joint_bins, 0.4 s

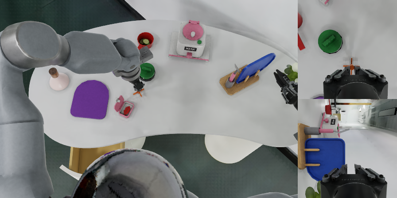R joints 6 18 -103 68 -19 24 67, 528 -462 173, 85 53 1, -1 0 100, 19. L joints -38 -79 117 -82 -117 36 4, 504 41 49, 8 -12 -99, -83 -56 1, 12. Camera 2 -20 1143, 39 2 -92, 4 -100 0

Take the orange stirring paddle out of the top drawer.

128 128 128 128 128 128 128 50 128 123 134 135 131 124 138 0
